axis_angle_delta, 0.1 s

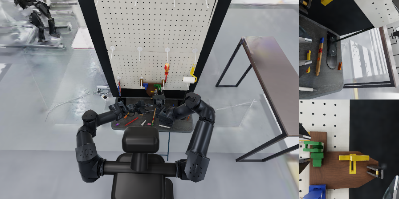R 597 -100 364, 97 -1 -25, 1 100 -1, 31. L 540 -46 202, 28 -87 -41, -95 -19 -24, 31. Camera -149 -43 1369, 55 1 -83, 3 -100 1

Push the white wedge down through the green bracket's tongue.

right position: -0.4 -0.1 0.2; rotation: 0.50 -0.37 -0.78 0.5; gripper: 3.0
left position: -0.6 0.2 -0.4; rotation: 0.48 -0.47 -0.74 9.3; gripper: 3.0
